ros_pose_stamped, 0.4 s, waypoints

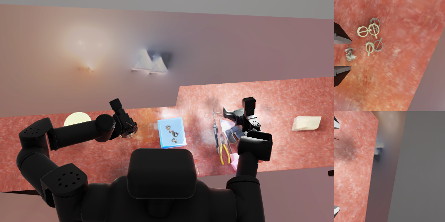R 470 -329 139, 80 21 -57, 27 -96 2, 107. L 333 174 45, 1 0 -100, 50 -87 1, 38. Camera 1 -10 1259, 35 0 -94, 4 -100 1
right_pose: {position: {x: 0.4703, y: -0.3289, z: 0.1392}, orientation: {x: -0.876, y: -0.126, z: -0.462, w: 0.055}}
right_gripper: {position: 0.1066}
left_pose: {position: {x: 0.3334, y: 0.1740, z: 0.0449}, orientation: {x: 0.966, y: 0.257, z: 0.002, w: 0.002}}
left_gripper: {position: 0.0382}

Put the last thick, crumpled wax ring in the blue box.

left_pose: {position: {x: 0.3326, y: 0.1743, z: 0.0145}, orientation: {x: 0.966, y: 0.257, z: 0.002, w: 0.002}}
left_gripper: {position: 0.0396}
